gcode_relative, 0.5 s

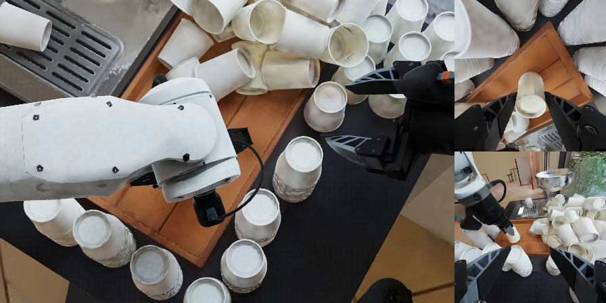R 429 -58 189, 12 82 -57, 96 -24 -16, 70. L 365 118 89, 15 7 -99, -51 86 -1, 47. Camera 143 28 959, 27 5 -96, 19 -98 0

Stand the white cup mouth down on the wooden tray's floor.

T1 G91 G1 X0.2 Y-1.1 Z-0.3 A-0.3 B-0.3 C0.0 S70.8
T2 G91 G1 X-0.8 Y-1.1 Z-3.6 A0.5 B-0.2 C-0.5 S42.8
